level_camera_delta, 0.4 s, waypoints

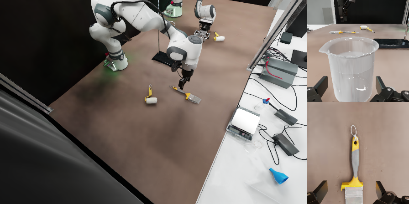R 178 765 633, -1 100 -1, 61 1 79, 88. L 391 814 1218, -48 27 -83, -86 0 50, 88. Camera 868, -5 84 54, 100 6 0

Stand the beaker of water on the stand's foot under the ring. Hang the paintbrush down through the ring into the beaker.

R510551496502500499465 L493502481503499499501
